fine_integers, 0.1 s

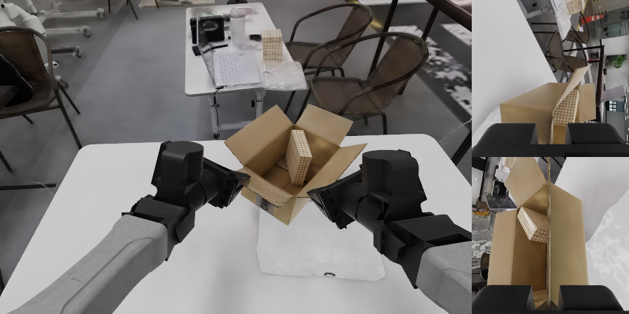R 528 -96 194, 82 19 -54, -41 -45 -79, 2. L 566 36 194, 83 -36 -43, 32 -33 89, 4. Camera 157 23 655, 72 6 -70, 5 -100 -3
52794,-9612,19405,-20304,10931,-9550,170,56577,3628,19369,18727,9978,8332,386

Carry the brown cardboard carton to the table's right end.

53453,-12978,17943,-20683,10278,-9165,0,56801,678,17292,18231,10755,8311,0
